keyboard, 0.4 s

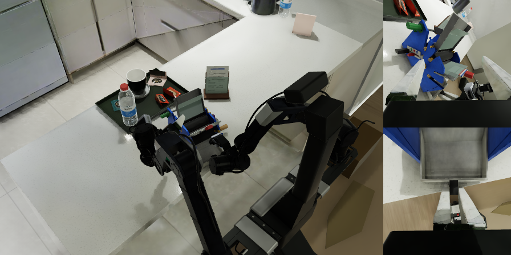R 91 1125 805, -34 77 53, 84 -1 54, 14. L -67 946 834, 36 22 91, 61 -79 -5, 98. Camera 1148, 0 75 66, 100 0 0

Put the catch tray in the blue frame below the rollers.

R> a5 f1 w6 x14
